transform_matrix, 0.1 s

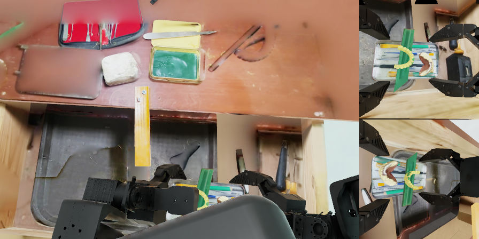R 79 -62 63, 28 60 -75, 90 -43 -1, 96. L 122 33 55, -15 -31 -94, -91 42 1, 95. Camera 152 -46 1047, 14 2 -99, -33 -94 -7
right matrix: 0.324 0.905 0.276 0.079 0.679 -0.426 0.598 -0.062 0.658 -0.006 -0.753 0.063; gripper: 0.096
left matrix: -0.392 -0.908 -0.150 0.122 -0.854 0.419 -0.309 0.033 0.344 0.007 -0.939 0.055; gripper: 0.095

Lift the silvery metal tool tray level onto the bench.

right matrix: 0.328 0.904 0.275 0.066 0.682 -0.428 0.592 -0.092 0.653 -0.007 -0.757 0.088; gripper: 0.082
left matrix: -0.395 -0.906 -0.149 0.111 -0.850 0.423 -0.315 0.004 0.349 0.002 -0.937 0.083; gripper: 0.082
